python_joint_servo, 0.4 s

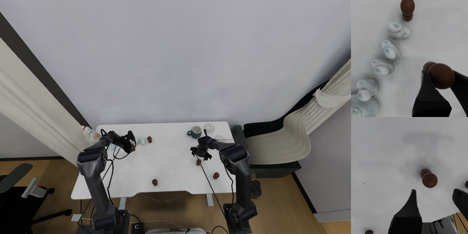R joints 18 122 -67 0 39 48, 343 -180 114, 0 1 -100, -48 -88 -1, 61. L joints 11 126 -79 -28 43 89, 430 301 130, 16 -31 -94, -86 -50 2, 35. Camera -54 11 1057, 63 -3 -78, -5 -100 1
right.servo_j([0.322, 2.121, -1.178, 0.007, 0.687, 0.843])
right.gripper.move(0.061)
left.servo_j([0.197, 2.207, -1.381, -0.491, 0.750, 1.560])
left.gripper.move(0.035)

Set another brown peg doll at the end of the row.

left.servo_j([0.050, 2.293, -1.571, -0.424, 0.842, 1.399])
left.gripper.move(0.000)
